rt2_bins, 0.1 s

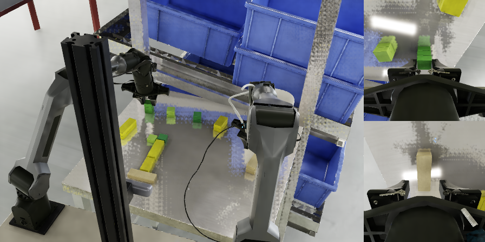R 367 -232 70, 14 -3 -99, 20 98 0, 53. L 508 185 47, 34 5 -94, -15 99 0, 26. Camera -555 -334 887, 74 27 -62, 34 -94 -1

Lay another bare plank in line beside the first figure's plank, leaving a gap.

0 128 128 128 128 128 128 94 128 128 128 128 128 128 209
